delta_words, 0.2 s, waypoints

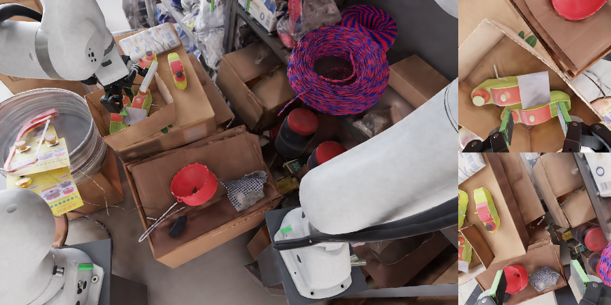R 36 414 663, -1 99 10, 98 -1 20, 87. L -241 611 497, 8 99 7, -13 8 -99, 64. Camera 718, 8 87 49, 100 -9 0

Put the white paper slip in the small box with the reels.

R open 1 L left 3 up 48 near 6 tipaway 0 open 12
